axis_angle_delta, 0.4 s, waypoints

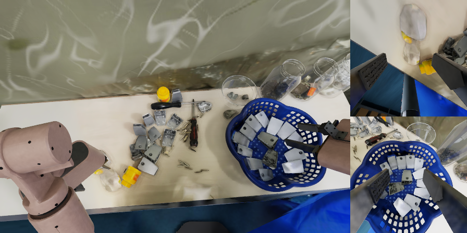R 548 -177 146, 46 45 -76, 71 -70 1, 62. L 432 423 103, 3 0 -100, 68 -74 2, 82. Camera 376 173 667, 40 2 -91, 1 -100 -1

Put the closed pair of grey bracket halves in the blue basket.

right position: -0.1 -0.1 0.7; rotation: -0.95 0.25 -0.17 0.2; gripper: 6.3
left rotation: -0.96 0.13 -0.24 0.1
